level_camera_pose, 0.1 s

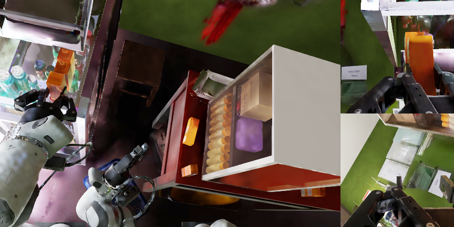R 166 926 198, 51 -60 61, 52 79 34, 57. L -97 692 280, 13 51 85, -99 0 15, 31. Camera 1751, 26 91 32, 96 -27 0
R542732300551440561552579534057 L476673320513551585401500515031

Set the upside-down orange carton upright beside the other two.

R548730293559442556548581534056 L476675321513550585401500515000
